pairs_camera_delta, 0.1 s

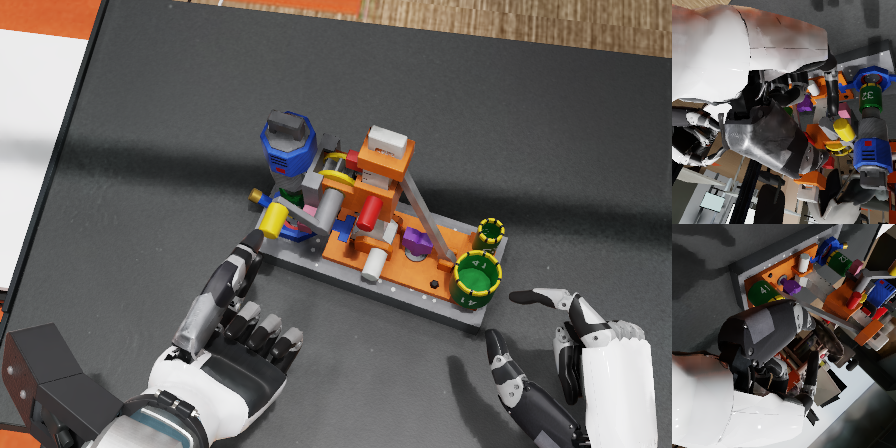R 125 69 618, -70 -55 45, 45 -84 -31, 27, tips 11 83 183, 0 126 182, -11 82 116, -28 85 117, -46 87 119. L -61 21 630, 36 -86 37, 7 -37 -93, 39, tips 6 -73 186, -4 -131 181, -16 -84 118, -33 -83 117, -51 -87 118. Camera 765, 0 -41 -91

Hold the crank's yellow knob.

R: position x=-14 y=-12 z=-2 rotation rx=+4.7 ry=+9.3 rz=-6.2 grip=+9 thumb thumb_x=+0 thumb_y=+0 thumb_z=+0 index index_x=+0 index_y=+0 index_z=+0 | L: position x=+0 y=+0 z=+0 grip=-3 thumb thumb_x=+0 thumb_y=+0 thumb_z=+0 index index_x=+0 index_y=+0 index_z=+0 middle middle_x=+0 middle_y=+0 middle_z=+0
